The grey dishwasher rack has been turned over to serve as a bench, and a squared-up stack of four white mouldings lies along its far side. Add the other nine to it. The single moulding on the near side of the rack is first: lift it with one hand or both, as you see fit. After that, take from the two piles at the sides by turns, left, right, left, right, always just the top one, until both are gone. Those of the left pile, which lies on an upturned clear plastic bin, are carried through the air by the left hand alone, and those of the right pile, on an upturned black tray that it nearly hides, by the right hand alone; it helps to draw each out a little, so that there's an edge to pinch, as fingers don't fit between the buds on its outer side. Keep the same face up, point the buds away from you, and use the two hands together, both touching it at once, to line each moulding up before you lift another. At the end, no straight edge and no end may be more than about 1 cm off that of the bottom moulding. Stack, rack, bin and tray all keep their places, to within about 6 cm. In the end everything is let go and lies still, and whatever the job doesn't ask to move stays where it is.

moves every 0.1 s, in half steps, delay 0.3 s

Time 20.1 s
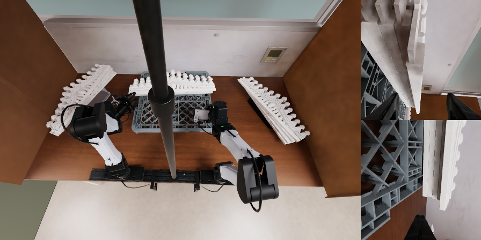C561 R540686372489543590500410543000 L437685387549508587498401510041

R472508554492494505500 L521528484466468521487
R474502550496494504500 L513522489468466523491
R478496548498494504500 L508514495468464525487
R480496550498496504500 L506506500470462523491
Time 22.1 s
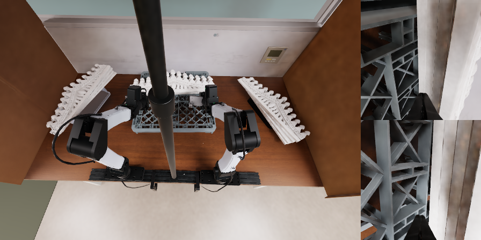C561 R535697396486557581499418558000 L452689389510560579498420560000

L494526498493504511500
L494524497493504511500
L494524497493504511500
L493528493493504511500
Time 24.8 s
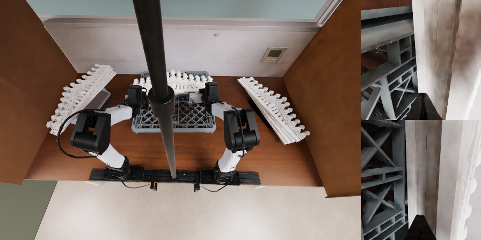C561 R534692401484551585500414551000 L449691393505559581501419559000

R495474514510498503500 L500462526512498499500
R495476510508498503500 L502462524512498499500
R495476510508498503500 L504460524512500497500
R495476510508498501500 L504462524512500497500
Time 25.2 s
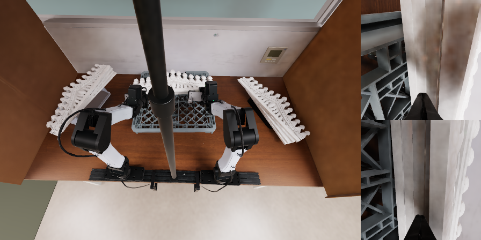C561 R533691403484548586500413549000 L448690394503556583501417556000

R495476508508498501500 L506462524512500497500
R497480506508498501500 L504466520510500497500
R498490502 L503476512508500499500
R500494500 L502486506
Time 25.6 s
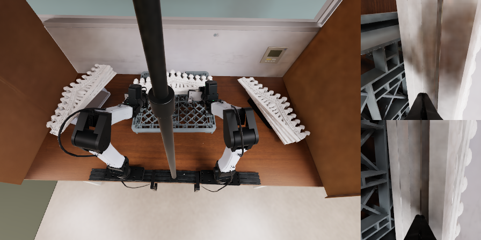C561 R533690404484547587501412548000 L448689395502555583500416555000

L502492502
L502494502
L502494502
L502496500
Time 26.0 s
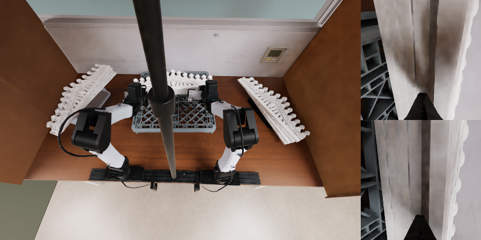C561 R532688405483544588501411545000 L449687397502552585500415552000

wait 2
R501500486 L501498488
R502498476 L500498478
R503502468488500499500 L502500470488500499500
R505504463476500498500 L503504462478502498500
R504502470468502497500 L505502465467502495500
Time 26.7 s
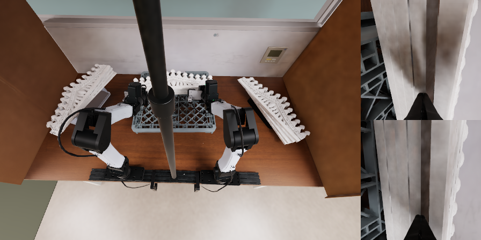C561 R532688405482544588501411545000 L449686397502552586500414552000

R503488484466502499500 L510488477465502491500
R503480492466502499500 L512486479463502489500
R503484492466504499500 L516490479463502487500
R503498492462504499500 L514502479459502487500
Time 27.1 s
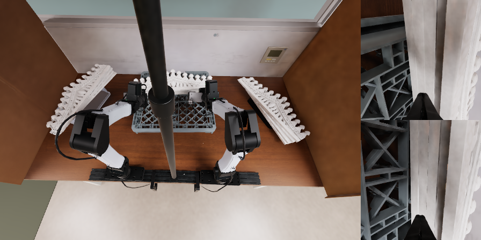C561 R533692398484560579499420560000 L448688392501565576502424565000

R505518490456504500500 L512518479455502488500
R505526492460504499500 L509526483461500487500
R506524496468506501500 L507524487469500488500
R504526504480506502500 L506528496479500492500
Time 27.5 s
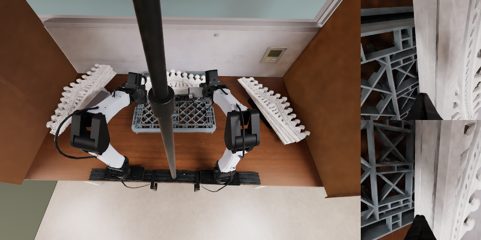C561 R534686395485575565497434575000 L450683389504579561502439579000

R505530510486506501500 L504532502485500493500
R505536510488504501500 L500536500486498495500
R506534505488504501500 L498532498488498495500
R506534505490504501500 L498530500490498495500
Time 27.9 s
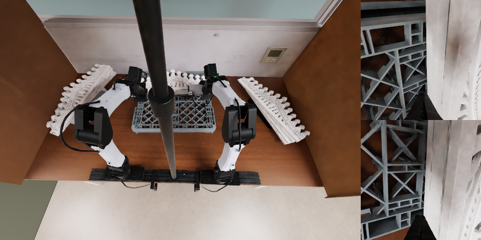C561 R533687394486583555496444583000 L451684390507586551501449586000

R507532507490504501500 L498530500490500495500
R507534509490504501500 L498532502490500497500
R509532507490504501500 L498530500490500497500
R508530501492504501500 L500524498492500497500
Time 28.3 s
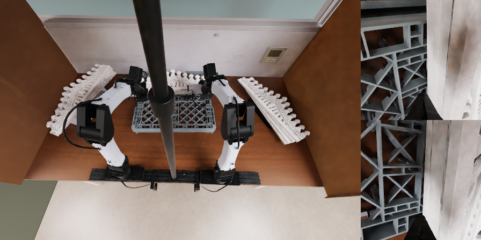C561 R533689396486583554496445584000 L451686391507587549501451587000

R508526499492504501500 L498520496492500497500
R508524497492504501500 L500518494492500497500
R508524497492504501500 L499520492492500497500
R508524497492504501500 L499522490492500497500
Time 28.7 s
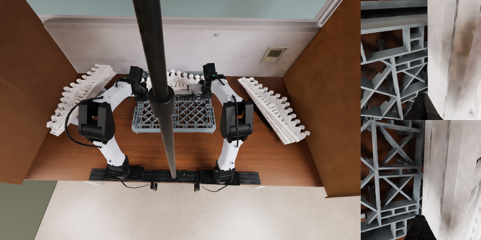C561 R533690397486584553496446584000 L451687392507588548500452588000

R506522498492504501500 L499520490492500499500
R504514498494502502500 L499516490494500498500
R502506498 L499512490
L497510492
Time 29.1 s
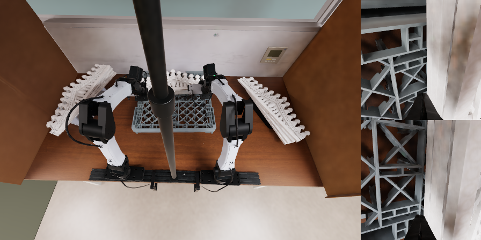C561 R534692397486584552497447585000 L451688393508588547500453588000

L497510492
L497510492
L499508492
L500508494
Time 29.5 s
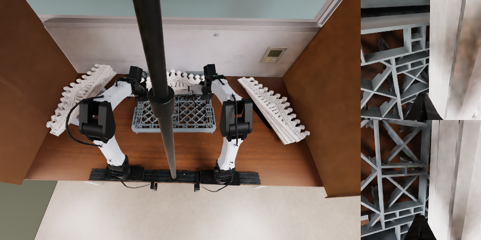C561 R534693397486585551498449586000 L451688393509588546500453589000

L500504496
hold
hold
hold
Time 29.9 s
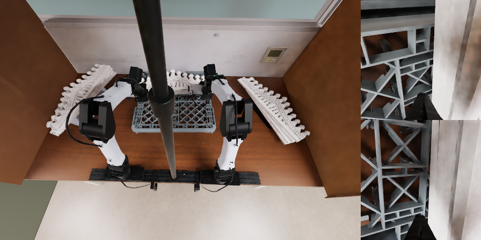C561 R534693397486585550498449586000 L450689392509589545500455589000

hold
R499494508504500500500 L499492508504498502500
R497488514508500501500 L495484516508498503500
R494480523512500501500 L494476527512496503500
R492474529516500503500 L493466537518496505500
R492472531516500503500 L491462543520494504500
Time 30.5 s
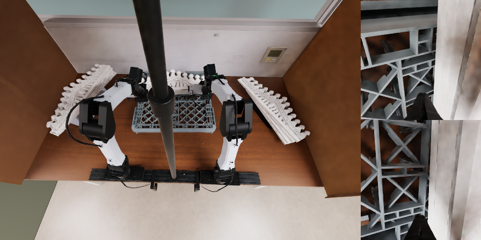C561 R534693397486585551498448586000 L450689392509589545500455589000

R492474527514498503500 L489458543521494506500
R492480519510498503500 L491462537516494505500
R493488513506498502500 L493466533514496505500
R495488512506498502500 L496470528512496503500
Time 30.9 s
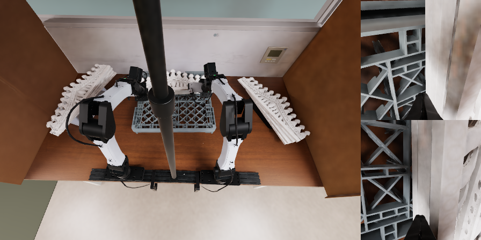C561 R534690401485581556499443582000 L450688394508587549499451587000

R495488510506498502500 L496472526512498503500
R495490508 L496472526512498503500
R495490508 L496472524510498503500
R495492506 L497478518508498503500
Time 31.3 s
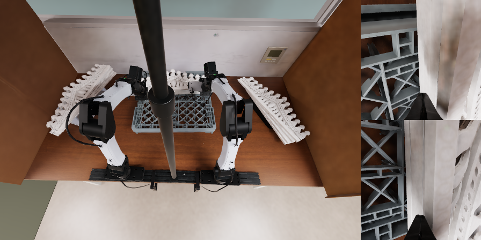C561 R533689402485581557499442582000 L450687395507586550499449586000

R496494504 L499484512506498502500
L499488508
L500492506
L502494504
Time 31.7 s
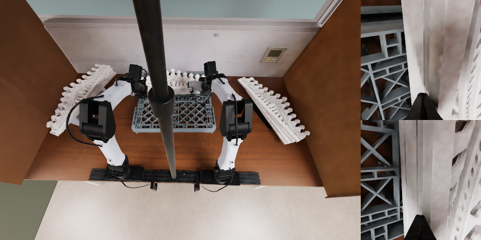C561 R533688403484580558499441580000 L449685397506584553499447585000

hold
hold
hold
R501500488 L503498486
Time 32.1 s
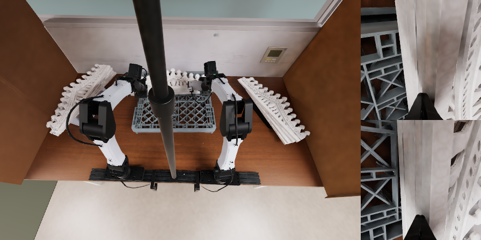C561 R533688403483579559499440580000 L449684398505584554499446584000

R502500474 L502498472
R502502452 L494498452498504502514
R504502429 L486500431497508506507
R507494419496502498500 L466498431495518516506
R509488417494504497500 L449498436494528529500
R511494415492504497500 L433502439491534535508
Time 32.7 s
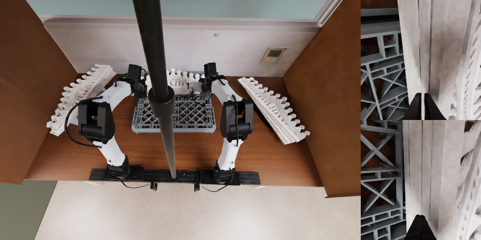C561 R533689401483579559499440580000 L449684396505583555499445583006

R511502409490504495500 L427508438489538539506
R509506415490504495500 L425506438489542539509
R508506425490504495500 L425506436487544539506
R506506445492504497500 L424506434485546539510
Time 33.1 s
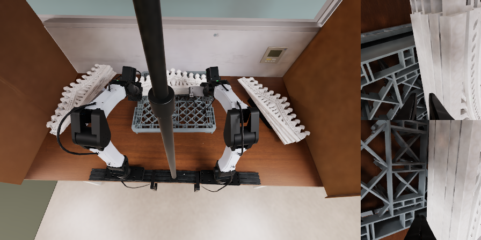C561 R534687391484580558499441581000 L441681390501584555513445583013

R505508461494504497500 L426506434485548537507
R504510470494504497500 L428506432483550536511
R504512470494504497500 L428506432483550534508
R502512472494502497500 L457508445486540523500
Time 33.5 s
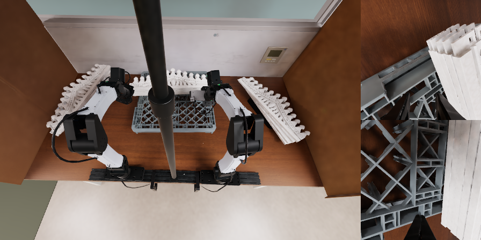C561 R535686383485582556499443582000 L428680384494585552537454580025

R502512472494502498500 L460510447486540519508
R502506480 L455512441482542520508
R503502488 L459510445485536515500
R502500494 L460504447485540515508
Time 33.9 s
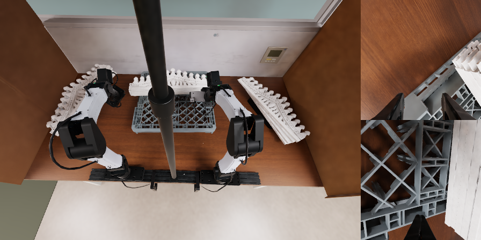C561 R535687382485583555499445583000 L415678378488586549557466575036

L455500443485542517508
L460500451487538513500
L456494455489540515509
L452490454489542513508
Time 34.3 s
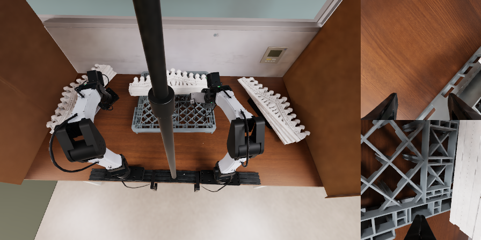C561 R535687380486583554499445584000 L405678372486589544570478568047

L457486459493538513500
L455484462493542513509
L453486460491546511509
L457486463491542511500
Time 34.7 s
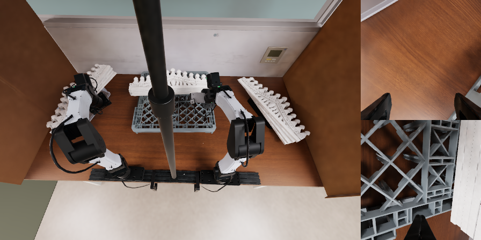C561 R535687380486583554499446584000 L394678365484591539580489559057

L455492466491544511508
L453500462487546507508
L455502464486542505500
L453502466489544507509
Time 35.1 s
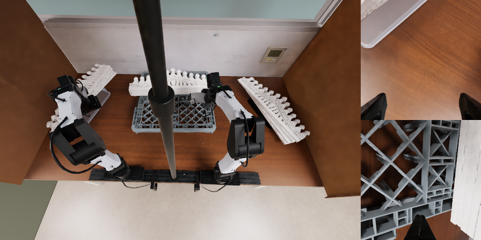C561 R535687380486583554499446584000 L383675360482591538588499547067

L453500466491548507509
L459500469490542505500
L457500467490546503508
L455500468490548503508
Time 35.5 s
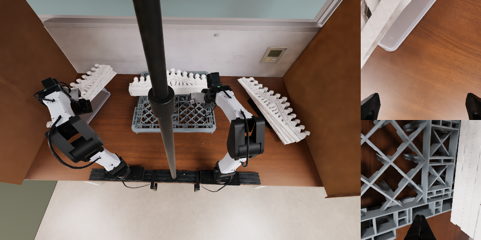C561 R535687380486583554499446584000 L372673354481592534594507532079

L462502471492542503500
L462504471494544502506
L457502469494548502506
L462504473496540500500
